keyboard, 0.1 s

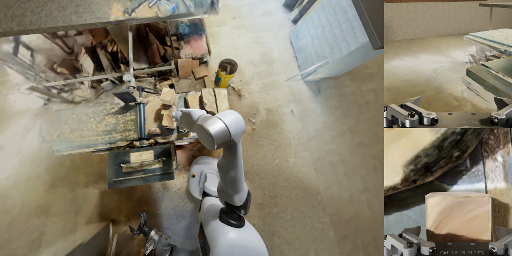R -55 908 170, 0 100 0, -2 0 -100, 102. L -432 870 -519, -88 29 38, 39 0 92, 102. Camera 968, 0 99 16, 100 0 0

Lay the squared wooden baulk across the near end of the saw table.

R> d1 r14
